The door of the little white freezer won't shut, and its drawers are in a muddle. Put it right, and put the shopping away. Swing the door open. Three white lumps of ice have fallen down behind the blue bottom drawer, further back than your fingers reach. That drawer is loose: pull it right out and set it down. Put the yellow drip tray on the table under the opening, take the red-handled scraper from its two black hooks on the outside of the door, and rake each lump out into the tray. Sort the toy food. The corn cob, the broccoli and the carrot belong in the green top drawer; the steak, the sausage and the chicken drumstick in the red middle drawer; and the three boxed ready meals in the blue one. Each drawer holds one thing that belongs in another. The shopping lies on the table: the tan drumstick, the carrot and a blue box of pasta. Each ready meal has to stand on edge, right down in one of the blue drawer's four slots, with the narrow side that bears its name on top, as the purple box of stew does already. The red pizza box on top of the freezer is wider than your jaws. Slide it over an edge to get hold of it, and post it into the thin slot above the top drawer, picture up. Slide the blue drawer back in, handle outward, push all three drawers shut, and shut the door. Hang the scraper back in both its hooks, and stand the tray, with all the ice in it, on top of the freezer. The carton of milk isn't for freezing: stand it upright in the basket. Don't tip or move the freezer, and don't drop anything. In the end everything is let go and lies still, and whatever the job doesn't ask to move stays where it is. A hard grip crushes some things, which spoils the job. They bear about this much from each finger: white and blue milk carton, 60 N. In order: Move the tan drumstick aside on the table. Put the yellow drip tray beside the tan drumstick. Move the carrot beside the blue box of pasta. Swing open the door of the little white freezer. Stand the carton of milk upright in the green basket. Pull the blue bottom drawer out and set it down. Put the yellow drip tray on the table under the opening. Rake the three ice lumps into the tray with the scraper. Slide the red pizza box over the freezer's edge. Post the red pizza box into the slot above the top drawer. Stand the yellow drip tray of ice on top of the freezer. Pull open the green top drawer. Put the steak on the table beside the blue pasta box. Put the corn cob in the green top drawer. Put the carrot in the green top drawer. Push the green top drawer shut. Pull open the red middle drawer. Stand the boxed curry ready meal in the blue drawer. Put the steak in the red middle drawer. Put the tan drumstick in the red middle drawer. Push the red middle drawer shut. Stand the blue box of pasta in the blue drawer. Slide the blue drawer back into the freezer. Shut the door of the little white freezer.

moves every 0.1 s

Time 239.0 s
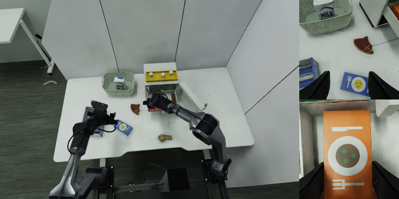C561 R506731372501591541600499500056 L445704344522574564594500467048

R491464499503496502490
R491470499504496502490
R491476500504497502490
R491482500504497502490
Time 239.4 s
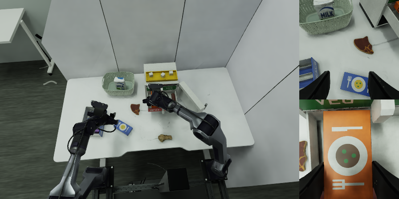C561 R506727372501591541600499500056 L445704344522574564594500467048

R491485500504497502490
R491486500504497502490
R491486500504497502490
R492487500503497502490
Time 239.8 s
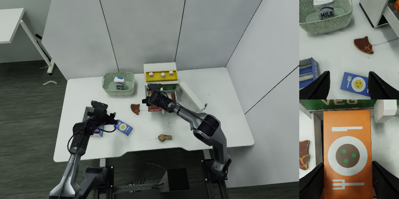C561 R505725372499591542600500502056 L445704344522574564594500467048

R495490502503498501490
R498494502
R500498501
hold
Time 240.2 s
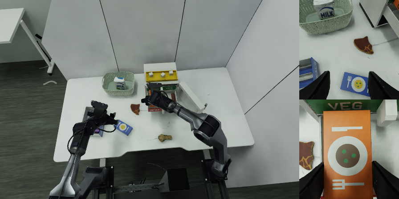C561 R504723372498590544600500503056 L445704344522574564594500467048

hold
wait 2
R500491496 L509493499496499495500
R500481492 L518487498493498489500
R501480481 L530477497488496481500
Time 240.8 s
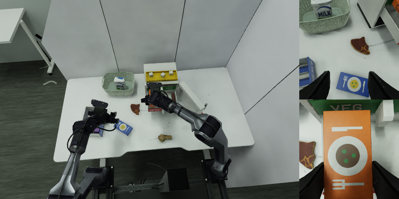C561 R503720371498589545600501504056 L448702344526575561595493469048

R502483472 L539471495485495476500
R498481466500497507490 L545468494483494473500
R496478465501494513490 L547467493482494472500
R491470467503490522490 L547466493481494472500
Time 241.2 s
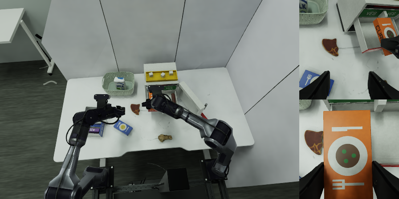C561 R504713362491588546600506507056 L460693344542574552591465477048

R485465468504488527490 L547465493481495471500
R482462468505486530490 L546465493481495472500
R481462469506485530490 L545466493482495473500
R483463470506485529490 L537472494485496478500
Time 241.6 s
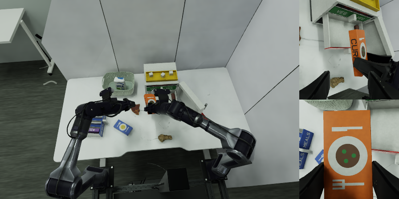C561 R499699349453576546588539525056 L476681343563566542574433495048

R484463472505486528490 L529477494488497482500
R488469479504489523490 L518486496493499489500
R490475484503492519490 L510492496497500495500
R494485493502496512490 L505496497
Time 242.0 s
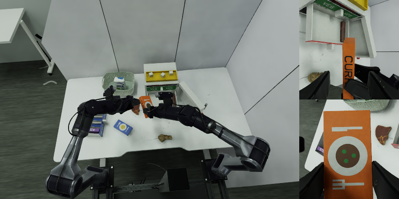C561 R495689341431560540572558537056 L481677343569561539565424503048

R497493499501499506490 L503497498
R500498503500501503490 L502496499
R501500504 L502497499
R501500503 L502497498
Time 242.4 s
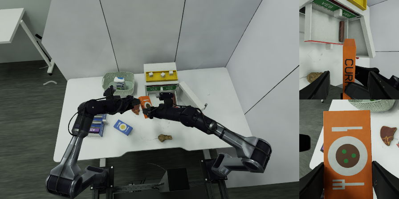C561 R495688340429558540570560538056 L481677343570561539565424502048

R500499504 L501499499
R500499503
hold
hold
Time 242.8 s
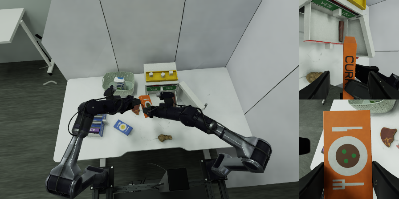C561 R495688341428557540570561538056 L482676343570560539565424502048

hold
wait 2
L507505503500500500494
L513510507500500500494
L518515511500500500494
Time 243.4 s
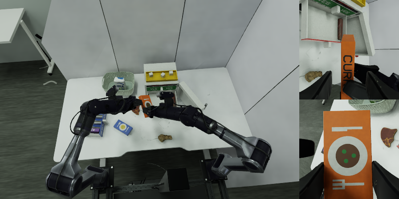C561 R495688341428557540570561538056 L485678343571561537565424501042

L519518514
L517519514
L516518513500498501500
L509513510
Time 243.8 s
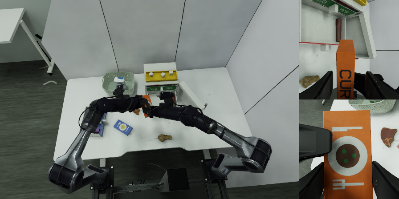C561 R495688341428557540570561538056 L491683347571561536565424501040

L503508506
L499505504
L499504502
L498504502
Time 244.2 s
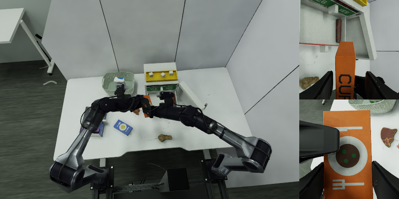C561 R495688341428557540570561538056 L492683347571561536565424502040

L498504502
L498503502501499501460
L499501501501499501460
L500500501501499500476
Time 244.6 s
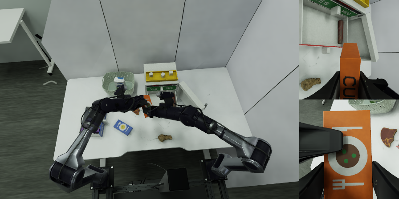C561 R495688341428557540570561538056 L491684348570561537566424502020

L500500500500500500481
L500500500500500500481
L500499500500500500481
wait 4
R500500499500500500521
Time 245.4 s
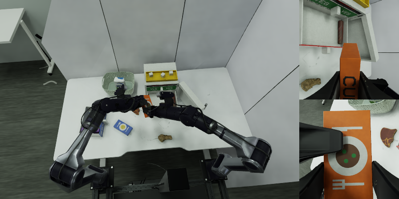C561 R495688341428557541570561538057 L491684348569561538566425502020

R500500499500500500521
R500500500500500500517
hold
hold
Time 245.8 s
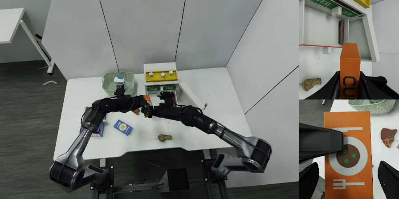C561 R495688341428557541570561537075 L491685348569562538566425502020

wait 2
R510493493
R520484487
R539487487502500495500 L487506504498495500490
R555495491503501490500 L473513507496489501490
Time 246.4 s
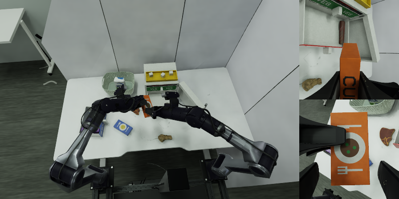C561 R502683339429556542570561538075 L490686348568562538566425504020

R565513502505502483490 L453524512492481501490
R569525509507502479490 L440529516490475502490
R571531513508501477488 L432532519490472502490
R571532514509501477493 L429533520490471503490
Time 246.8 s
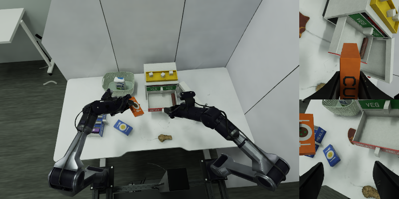C561 R524689343443566549582542540061 L471695352556568546562428531020

R571530513509501477490 L428533519490471503490
R570529513508501477493 L428532518490471503490
R568528513508501477494 L428533518489471503490
R566528512507501478500 L428536518489471503490
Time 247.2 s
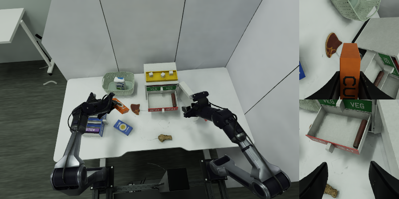C561 R544697348458571556589520541052 L451704357541575553552434554020

R554523509506501482500 L428538518488471503490
R543517508506500486500 L427538517488471503490
R524508505504500492500 L427537517488471503490
R511502502502500496500 L427535517489471504490
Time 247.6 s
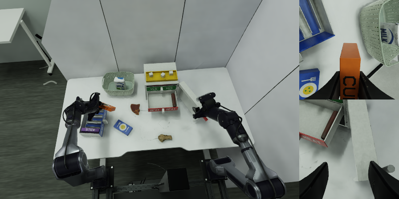C561 R560704351471574561591500542051 L428717362523583551532444577020

R503500500 L429532517490472504490
R503499500 L431531516490473504490
R502499500 L451531508494481503490
R502499500 L470531500497489503490
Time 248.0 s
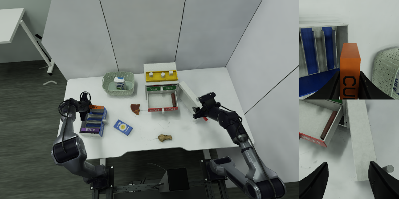C561 R560704351472574561591500542051 L407729366506590544508455589020

R502499500 L485520497499496502490
L492512496
L495505497
L496503498
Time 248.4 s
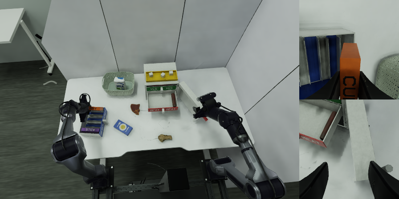C561 R560704352472574561591500542051 L405732365504590544506456590020

L496503498
L497503498
L497503498
L498502499
hold
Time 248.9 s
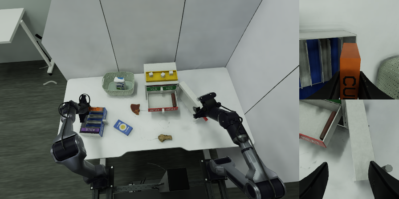C561 R560704352472574561591500542051 L404733365504590544506456590020

hold
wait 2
L500511501
L500522501
L499530502499500499490
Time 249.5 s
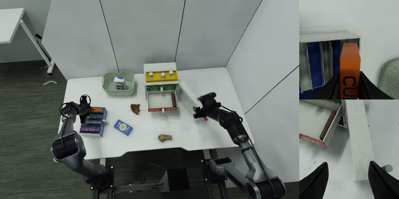C561 R560704352472574561591500542051 L404736365504590543506456590020

L499530502
L499520502
L499509501
L500502501
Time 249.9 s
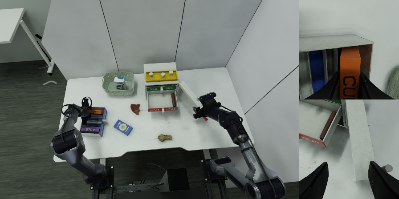C561 R560704351472574561591500542051 L404744365504590543506457590020

hold
hold
L500503497
L500506495
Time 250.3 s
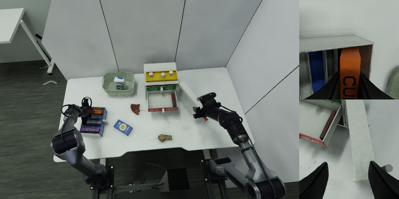C561 R560704351472574561591500542051 L404744365504590543506457590020

L500508493
L499508493
L499505496
L500503497
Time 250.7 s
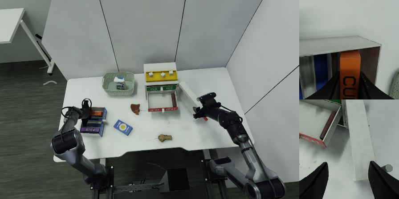C561 R560704351472574561591500542051 L403746364504590544506456590020

L501503499494501500490
L501503500488501501490
L502502502482500501490
L503502503478500502490
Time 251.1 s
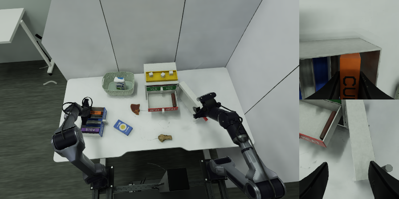C561 R560704351472574561591500542051 L402747365503593536506464593020

L503501503476500502490
L503501502475500502490
L503501501477500502490
L502500501479500502490
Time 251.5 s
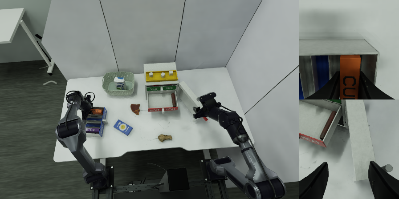C561 R560704351472574561591500542051 L403748367503600509506491599020

L502499499486500502490
L502497498492500502490
L502497497496500501490
L501497497
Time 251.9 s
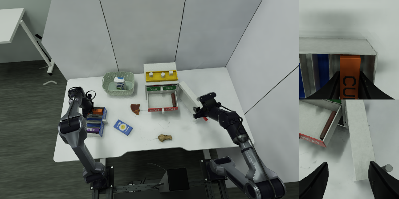C561 R560704351472574561591500542051 L403749367502600501506498600020

L501497498
L501497498
L501497498
L501498498
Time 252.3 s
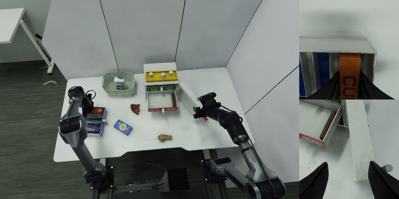C561 R560704351472574561591500542051 L403748367502600500506499600020

L500500498
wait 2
L501504500
L501508501
L500507501
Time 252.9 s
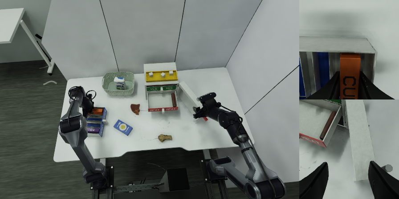C561 R560704351472574561591500542051 L404749367502600499506500600020

L500505501
L500503501
L500502501
L499502501501500500514
L499502501501500500508
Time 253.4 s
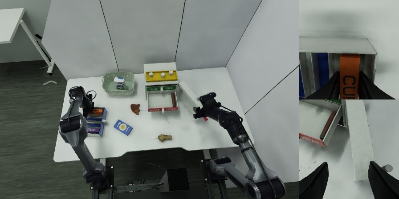C561 R560704351472574561591500542051 L404749367502600499506501600021

L500502501501500500505
L500502501
hold
hold
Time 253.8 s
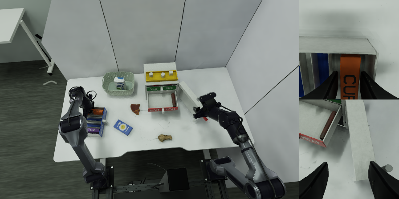C561 R560704351472574561591500542051 L404749367502600499506501600028

hold
L500485500
L500468499
L515463499503509503509
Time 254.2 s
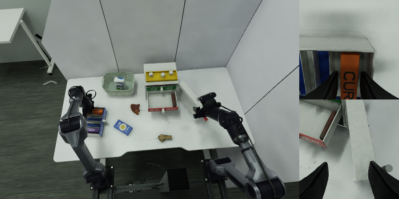C561 R560704351472574561591500542051 L404746367502600499507500600029

L531461498507518506509
L546473497510526509517
L553484495511531510512
L555490497512533511517
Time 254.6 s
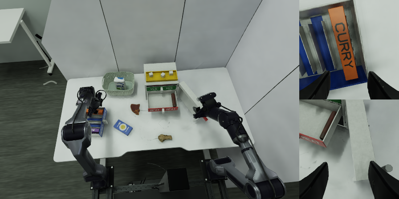C561 R560704351472574561591500542051 L419739366494599508535494594050

L554491499513533511512
L554490500513533511518
L554489500514533511512
L555489499514533511517
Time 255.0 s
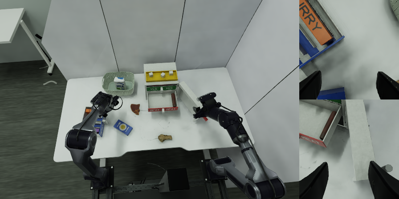C561 R560704351472574561591500542051 L437737365488596524568491573073

L556488499514533510512
L556488499513532510517
L556488499513532510512
L555488499513531510506
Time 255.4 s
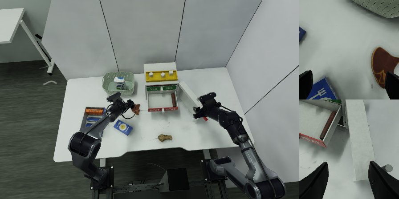C561 R560704351472574561591500542051 L456735364488591540591494540092

L555489499513531509500
L545489499512525507500
L537490500510520505500
L521493500506511503500
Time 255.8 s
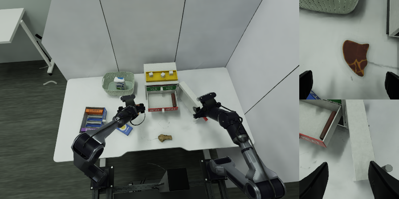C561 R560704351472574561591500542051 L470733364494585553599500512092

L510495501503505501500
L503497501
L502497501
L502497501
L502497501
L502497501
L501498501
L501498501
L501498501
L501498501
L501498501
L501498501
L501498501
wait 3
